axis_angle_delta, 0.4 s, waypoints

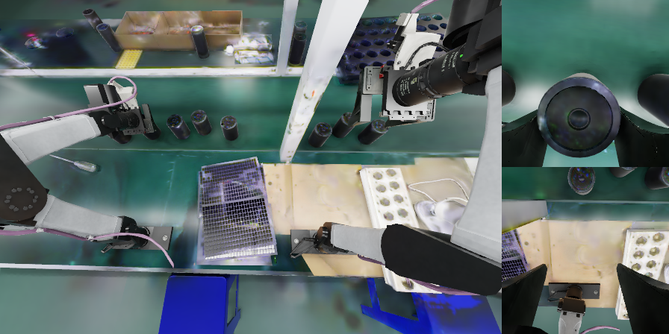R 272 -350 295, 45 2 -89, 2 -100 -2, 87. L 412 362 57, 65 9 -76, 13 -99 -1, 64. Camera 20 -79 618, 37 2 -93, 2 -100 -2

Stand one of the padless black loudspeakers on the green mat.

left position: 0.4 0.1 1.9; rotation: 0.05 -1.00 0.01 2.9; gripper: 4.8
